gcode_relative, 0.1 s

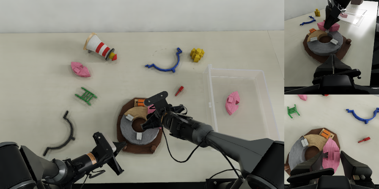R 278 -68 73, 46 23 -85, 45 -89 0, 52. L 166 59 52, 47 -67 -57, -82 -58 1, 0. Camera 9 -10 834, 42 -1 -91, -1 -100 0

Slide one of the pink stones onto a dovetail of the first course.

T1 G91 G1 X0.0 Y0.0 Z0.0 A0.0 B0.0 C0.0 S50.6
T2 G91 G1 X0.4 Y0.4 Z0.0
